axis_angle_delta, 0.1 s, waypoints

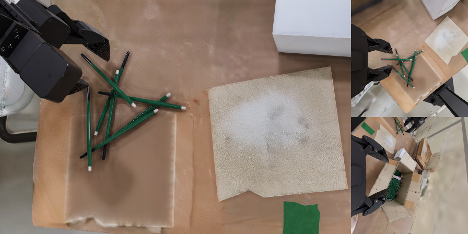R 372 -446 242, 74 30 -60, 38 -93 -1, 92. L 442 131 40, -11 -13 -99, -77 64 0, 43. Camera 297 -207 698, 11 30 -95, 3 -95 -30

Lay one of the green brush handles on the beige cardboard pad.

left position: -0.1 -0.1 -1.0; rotation: 0.05 -0.09 -0.99 0.4; gripper: 1.8
